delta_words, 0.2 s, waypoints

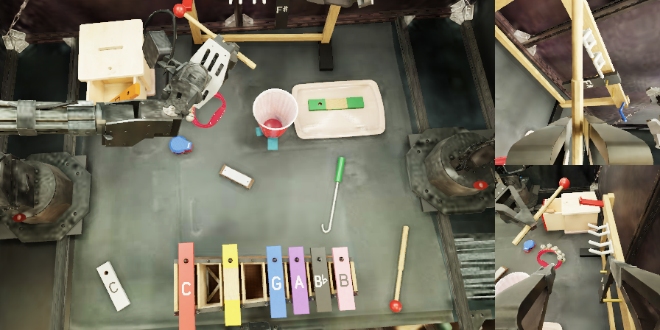R 108 554 510, -94 35 -6, -7 0 100, 60. L -37 614 408, 40 41 82, 45 -87 22, 10. Camera 854, -1 96 28, 100 1 0

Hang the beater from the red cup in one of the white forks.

R right 0 open 1 L left 9 down 7 away 18 tipaway 9 cw 3 tipleft 8 close 10
